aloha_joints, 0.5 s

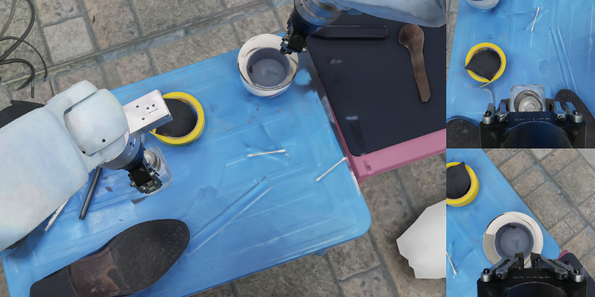R joints -116 -68 35 86 112 -18 -23, 538 -279 89, 14 13 -98, 71 -70 1, 11. L joints -64 -77 115 -99 -86 27 27, 437 24 122, 0 -18 -98, -100 1 0, 54. Camera 123 54 1196, 26 -13 -96, -46 -89 0
[-1.110, -1.342, 2.001, -1.725, -1.492, 0.474, 0.476, 0.52, -2.017, -1.192, 0.614, 1.509, 1.958, -0.314, -0.409, 0.11]

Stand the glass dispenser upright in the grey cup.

[-1.110, -1.342, 2.001, -1.725, -1.492, 0.474, 0.476, 0.12, -1.919, -1.213, 0.580, 1.681, 1.621, -0.191, -0.468, 0.23]
